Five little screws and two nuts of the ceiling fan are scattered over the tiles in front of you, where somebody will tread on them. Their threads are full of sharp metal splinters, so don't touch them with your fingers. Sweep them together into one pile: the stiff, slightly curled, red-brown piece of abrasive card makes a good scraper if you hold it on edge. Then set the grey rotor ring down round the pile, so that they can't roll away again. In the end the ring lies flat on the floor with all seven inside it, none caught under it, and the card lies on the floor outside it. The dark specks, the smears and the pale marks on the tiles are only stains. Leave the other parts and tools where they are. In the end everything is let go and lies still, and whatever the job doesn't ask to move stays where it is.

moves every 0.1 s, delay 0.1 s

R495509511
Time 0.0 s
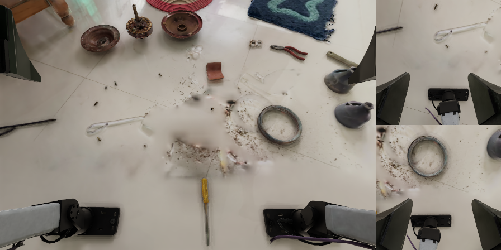C565 R590565308502589545600499498087 L411564309500588547600501499087

R489517522499500499500
R485524531
R483526536499501498500
R483524536500503498500
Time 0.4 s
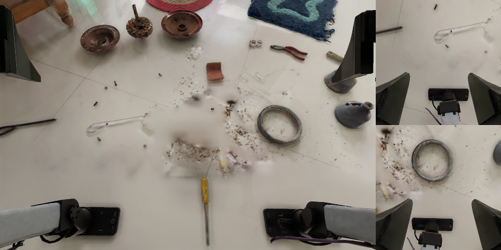C565 R586569313500590544600500501087 L411564309500588547600501499087

R482522535502503498500
R481521535503503498500
R480522534503503498500
R480522535503503498500
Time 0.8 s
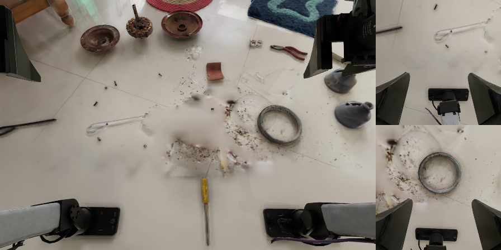C565 R578578324499590543600499504087 L411564309500588547600501499087

R479523535503503498500
R479523535503503498500
R478523534503503498500
R477521535504503499500
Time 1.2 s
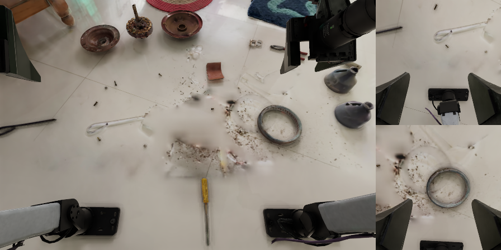C565 R569585334499590544600498506087 L411564309500588547600501499087

R477518537505503499500
R477514538506503499500
R476513538507502499500
R474511538508502500500
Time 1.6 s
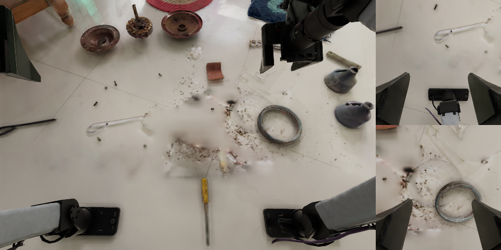C565 R561594342499590544600498507087 L411564309500588547600501499087

R474512537507502500500
R473513537507502500500
R473515537506502500500
R473516535506502500500
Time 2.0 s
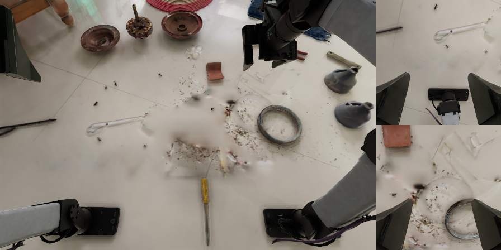C565 R552600351497589546600498509087 L411564309500588547600501499087

R473516534506502500500
R472517533506502500500
R472517533506502500500
R471517533506502500500
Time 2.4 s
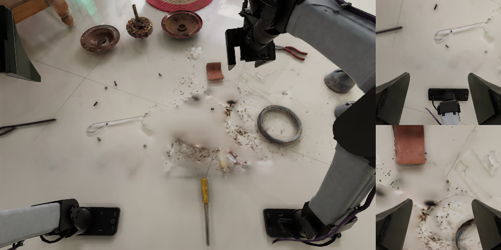C565 R542608359496588547599499511087 L411564309500588547600501499087

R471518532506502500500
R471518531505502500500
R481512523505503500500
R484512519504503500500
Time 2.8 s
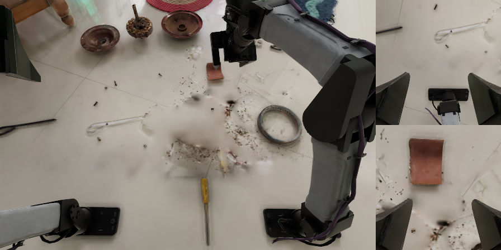C565 R532616367494587549599499513087 L411564309500588547600501499087

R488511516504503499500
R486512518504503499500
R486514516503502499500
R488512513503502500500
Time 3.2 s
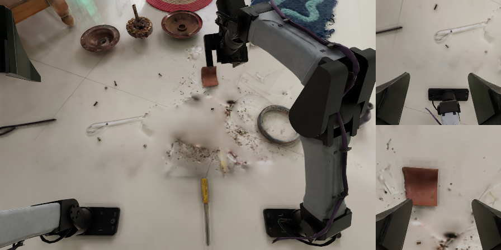C565 R528621370494586550599499513087 L411564309500588547600501499087

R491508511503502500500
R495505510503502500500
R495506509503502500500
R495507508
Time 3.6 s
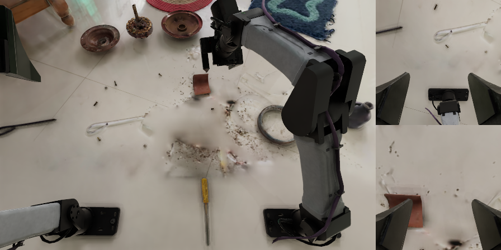C565 R526624371494586550599499514087 L411564309500588547600501499087

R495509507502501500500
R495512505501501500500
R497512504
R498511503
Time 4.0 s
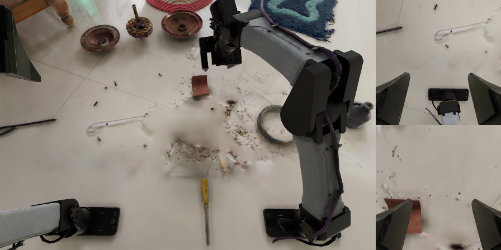C565 R525624372493585552599500514087 L411564309500588547600501499087

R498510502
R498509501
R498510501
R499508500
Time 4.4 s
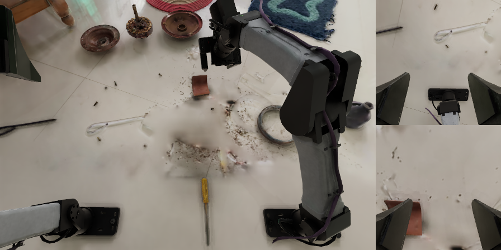C565 R524625373493585552599500514087 L411564309500588547600501499087

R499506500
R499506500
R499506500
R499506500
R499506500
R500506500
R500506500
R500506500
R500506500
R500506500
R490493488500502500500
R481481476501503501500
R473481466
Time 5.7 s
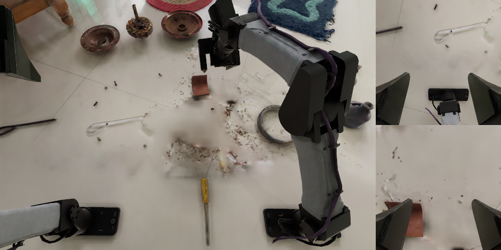C565 R523627371493586551599500514087 L411564309500588547600501499087

R469473464504502501500
R470464471507503503500
R478476480508503503500
R486494486506504502500
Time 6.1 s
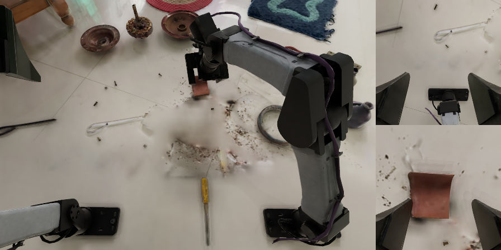C565 R512629358493588547599499516087 L411564309500588547600501499087

R493501491505504500500
R497506498505504500500
R500507505506503501500
R501511507505503501500
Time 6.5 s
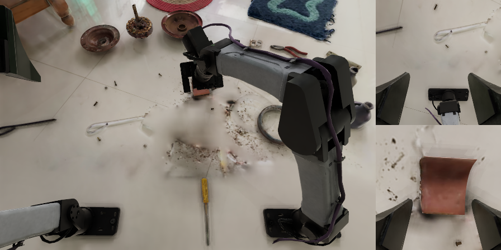C565 R509634353494588547599499515087 L411564309500588547600501499087

R502518505504502500500
R503517502502502500465
R503517499500502500465
R504516495497501499479
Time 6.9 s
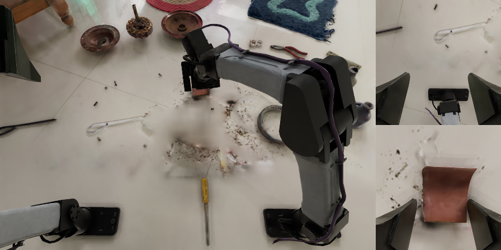C565 R508634356493584554599500514068 L411564309500588547600501499087

R506517494496501499491
R506517492495501498491
R506517491495501498491
R506495491496501499490
R506473491497502499490
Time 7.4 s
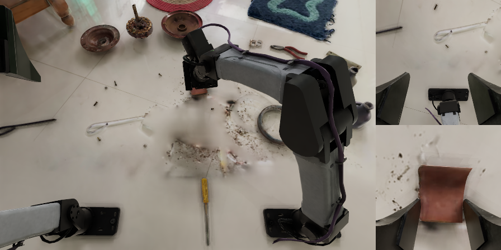C565 R507634356492583555599500514062 L411564309500588547600501499087

R502458485495494499490
R498444479493487499490
R495447477493480499490
R495456474494474498490
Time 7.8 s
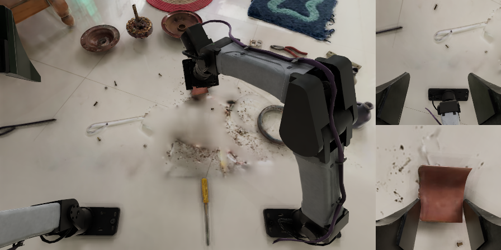C565 R507630354492586550598499518062 L411564309500588547600501499087

R496469469493471496490
R496478467493469496490
R496483466493468496490
R496483466493467497490
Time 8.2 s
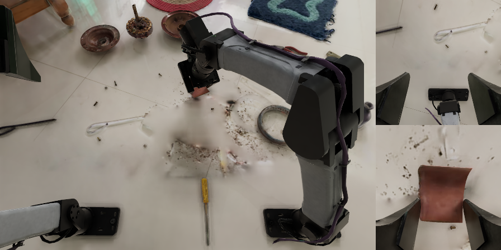C565 R506627348484590541591497540062 L411564309500588547600501499087

R497482466494467498490
R497482466494467499490
R496481466495466500490
R495480467496466501490
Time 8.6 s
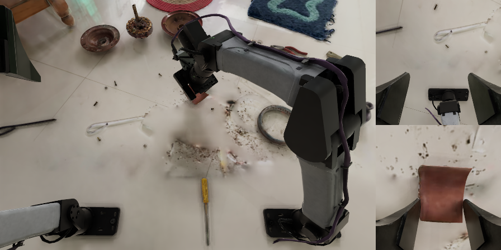C565 R504628342477593530576498565062 L411564309500588547600501499087

R494480466496466503490
R494480466496466503490
R494479466497466504490
R494479466497466505490
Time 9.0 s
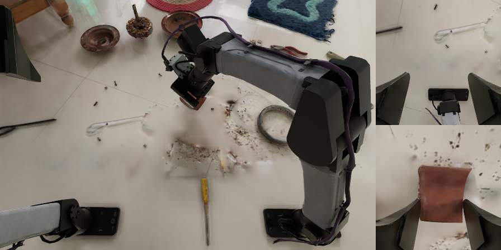C565 R502628335470593519554501584062 L411564309500588547600501499087

R494479466497466506490
R494479466497466507490
R494479465498467508490
R494479464498467509490
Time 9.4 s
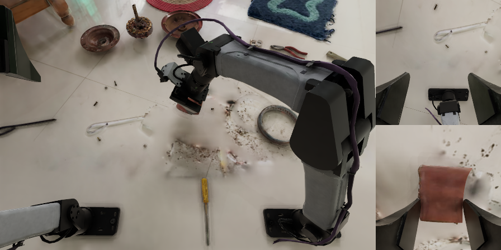C565 R500627329462592508528503596062 L411564309500588547600501499087

R493478463498467510490
R492478464498467511490
R492480465499467512490
R492482465500468513490
